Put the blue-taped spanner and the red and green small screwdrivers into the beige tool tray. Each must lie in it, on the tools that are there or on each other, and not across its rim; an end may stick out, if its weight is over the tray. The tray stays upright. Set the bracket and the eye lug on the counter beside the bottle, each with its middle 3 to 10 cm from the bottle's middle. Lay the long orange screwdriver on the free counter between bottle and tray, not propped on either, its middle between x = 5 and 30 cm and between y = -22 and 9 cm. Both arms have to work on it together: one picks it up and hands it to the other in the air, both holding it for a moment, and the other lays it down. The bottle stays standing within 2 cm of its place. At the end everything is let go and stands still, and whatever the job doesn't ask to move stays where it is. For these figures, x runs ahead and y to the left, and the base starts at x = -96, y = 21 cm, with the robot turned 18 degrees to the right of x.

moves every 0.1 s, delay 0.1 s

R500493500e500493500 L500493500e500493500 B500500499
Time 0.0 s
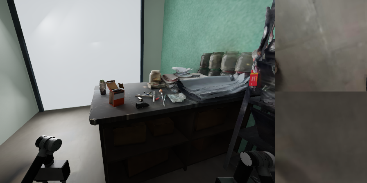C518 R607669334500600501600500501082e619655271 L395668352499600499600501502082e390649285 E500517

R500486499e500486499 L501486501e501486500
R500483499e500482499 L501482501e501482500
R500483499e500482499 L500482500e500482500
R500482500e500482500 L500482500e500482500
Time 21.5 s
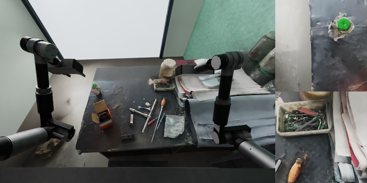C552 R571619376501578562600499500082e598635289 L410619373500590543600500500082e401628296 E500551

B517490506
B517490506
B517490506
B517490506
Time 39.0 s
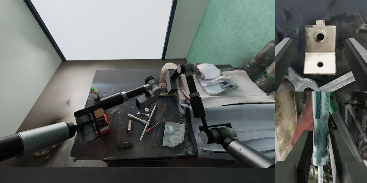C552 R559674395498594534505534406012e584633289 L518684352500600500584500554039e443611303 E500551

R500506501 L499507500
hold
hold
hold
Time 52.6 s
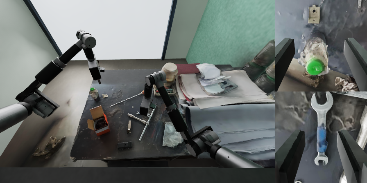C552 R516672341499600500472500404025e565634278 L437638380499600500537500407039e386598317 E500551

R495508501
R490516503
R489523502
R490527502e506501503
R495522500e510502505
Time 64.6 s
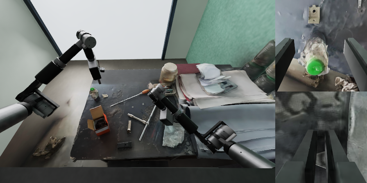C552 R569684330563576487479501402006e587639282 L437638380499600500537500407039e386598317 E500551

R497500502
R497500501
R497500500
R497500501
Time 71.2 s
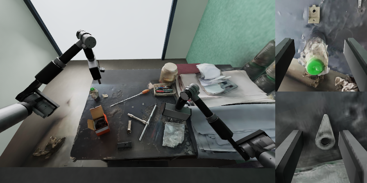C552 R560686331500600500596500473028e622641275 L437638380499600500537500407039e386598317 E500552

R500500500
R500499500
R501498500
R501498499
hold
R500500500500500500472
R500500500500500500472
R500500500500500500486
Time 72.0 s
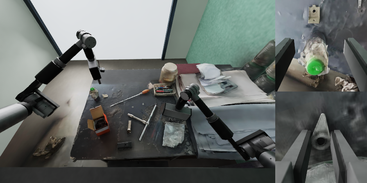C552 R561686331501600500596499473014e622641275 L437638380499600500537500407039e386598317 E500552

R500500500500500500487
R500500500500500500487
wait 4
R497491501
R494481502
R482473509500508501490
R470468516500515502490
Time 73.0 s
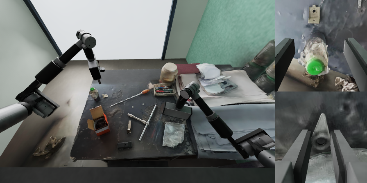C552 R559682331501600499596498470014e620640278 L437638380499600500537500407039e386598317 E500552

R459474522499522502490
R453482525499527503490
R449489524499528503490
R449494524499528503490
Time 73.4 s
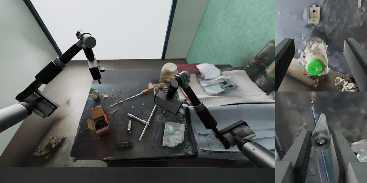C552 R540672342498600498575501434014e599636287 L437638380499600500537500407039e386598317 E500552

R448498524499528503490
R449499524498528503490e448486506
R449500524498528503490e450483506
R448500524499528504490
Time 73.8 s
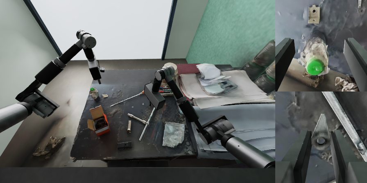C552 R522672352494600499544502410014e580631290 L437638380499600500537500407039e386598317 E500552

R449501523499528503490
R449503523498528503490
R452503522499526503490
R455504520499524502490
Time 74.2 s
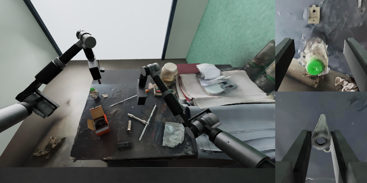C552 R501674362489599502502502400014e563621293 L437638380499600500537500407039e386598317 E500552

R463504516499520502490e478469514
R470503513499516502490e484472513
R483503511499511500490
R488501506499506500490
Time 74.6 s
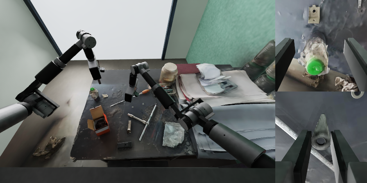C552 R487676370488599504472500404014e553609298 L437638380499600500537500407039e386598317 E500552

R493500503
hold
hold
hold
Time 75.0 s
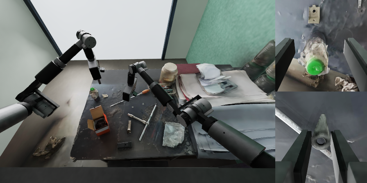C552 R485676370488599504470500405014e551606299 L437638380499600500537500407039e386598317 E500552

B501505501
B501510500
B500514500
B500518500
B499519500
B499519500
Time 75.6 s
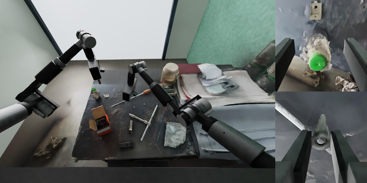C552 R485676370488599504470500405014e551606299 L437638380499600500537500407039e386598317 E500552

B499519500
B499519501
B499519501
B499519500
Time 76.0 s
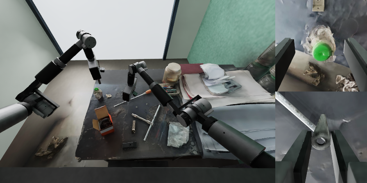C552 R485676370488599504470500405014e551606299 L437638380499600500537500407039e386598317 E500552

B499519500
B499519500
B499519500
B499519500
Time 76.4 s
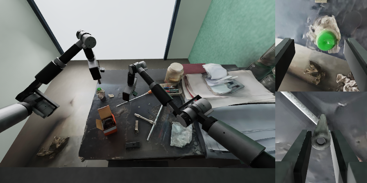C552 R485676370488599504470500405014e551606299 L437638380499600500537500407039e386598317 E500552

B499519500
B499519500
B499519500
B499519500
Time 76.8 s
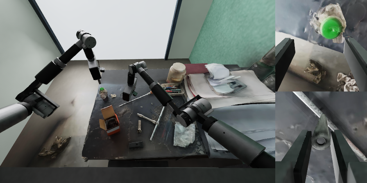C552 R485676370488599504470500405014e551606299 L437638380499600500537500407039e386598317 E500552

B499519500
B500519500
B500519500
B499519500
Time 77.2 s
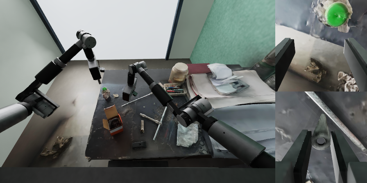C552 R485676370488599504470500405014e551606299 L437638380499600500537500407039e386598317 E500552

B499519500
B499519500
B499519500
B499519500
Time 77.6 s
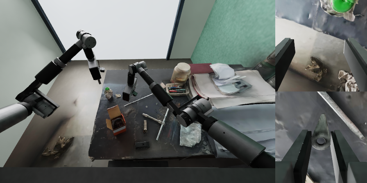C552 R485676370488599504470500405014e551606299 L437638380499600500537500407039e386598317 E500552

B499519500
B499519500
B499519500
B499519500
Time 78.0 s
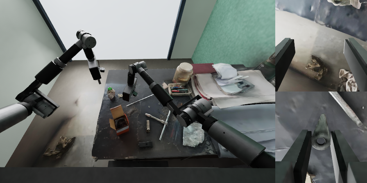C552 R485676370488599504470500405014e551606299 L437638380499600500537500407039e386598317 E500552

B499519500
B499519500
B499519500
B499519500
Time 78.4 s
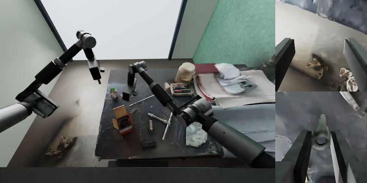C552 R485676370488599504470500405014e551606299 L437638380499600500537500407039e386598317 E500552

B499519500
B499519500
B499519500
B499514500
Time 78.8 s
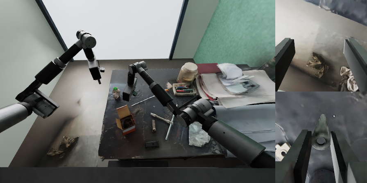C552 R485676370488599504470500405014e551606299 L437638380499600500537500407039e386598317 E500552

B500509500
B500505500
hold
hold
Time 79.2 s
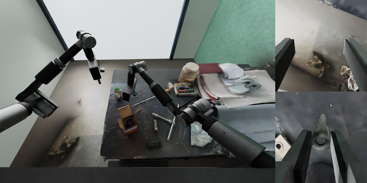C552 R485676370488599504470500405014e551606299 L437638380499600500537500407039e386598317 E500552

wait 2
R495505501501500501490
R489511502
R488518502500501501490
R491520506
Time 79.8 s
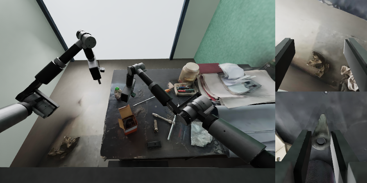C552 R480681370484599504469499405014e552605302 L437638380499600500537500407039e386598318 E500552

R497517505
R502514505
R501508503
R500503502e500499497 L500497500e499497499
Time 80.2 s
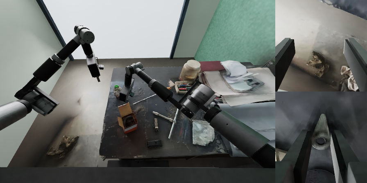C552 R479679372485599505468500405014e553599306 L437632380498600499537500407039e387595319 E500552

Re499496496 L499493499e499493498
Re499494495 L499494500e499492497
Re499491494 L500494500e499490496
Re499491494 L500494500e499490496
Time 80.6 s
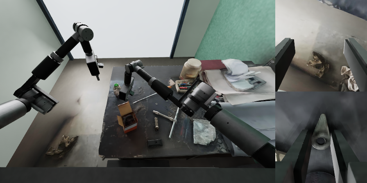C552 R479676372485599505468500405014e553598307 L437629380499600500537500407039e387593319 E500552

Re499490494 L500496500e499491495
Re499490494 L500498500e499492495
Re499490494 Le499493495
Re499490494 Le499493495
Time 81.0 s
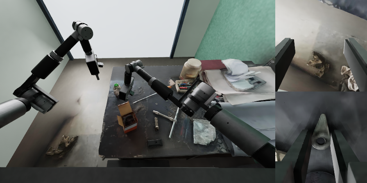C552 R479676372485599505468500405014e553598307 L437628380499600500537500407039e387592320 E500552

Re499490494 Le499493494
hold
R500500500501500500514
R500500500501500500513
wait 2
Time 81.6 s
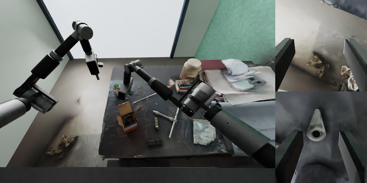C552 R478675371485599505469500405028e554598307 L437628380499600500537500407039e387592320 E500552

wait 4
R502490499
R504480499
R507465499
R510454499
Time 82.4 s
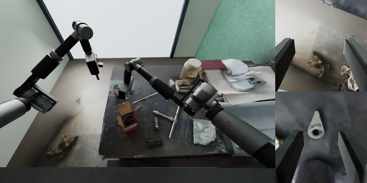C552 R479670370485599505469500405027e556599308 L437628380499600500537500407039e387592320 E500552

R510456500e509500504
R510463499e504502501
R506475498
R504485500
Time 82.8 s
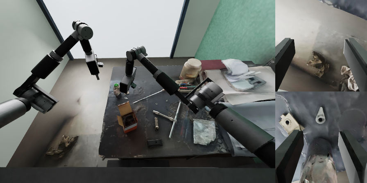C552 R483651370485599506469501405027e560598310 L437628380499600500537500407039e387592320 E500552

R502493500
R500498500
hold
hold
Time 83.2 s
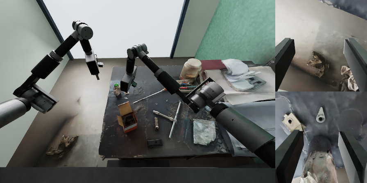C552 R484650370485599506469501405027e561598310 L437628380499600500537500407039e387592320 E500552

hold
hold
hold
hold
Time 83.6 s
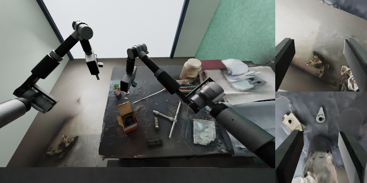C552 R484650370485599506469501405027e561598310 L437628380499600500537500407039e387592320 E500552

hold
hold
hold
hold
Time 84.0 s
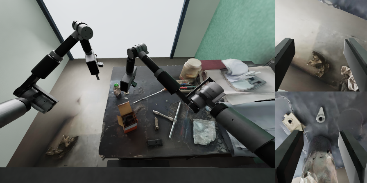C552 R484650370485599506469501405027e561598310 L437628380499600500537500407039e387592320 E500552

hold
hold
hold
hold
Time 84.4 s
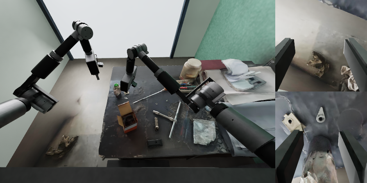C552 R484650370485599506469501405027e561598310 L437628380499600500537500407039e387592320 E500552

done
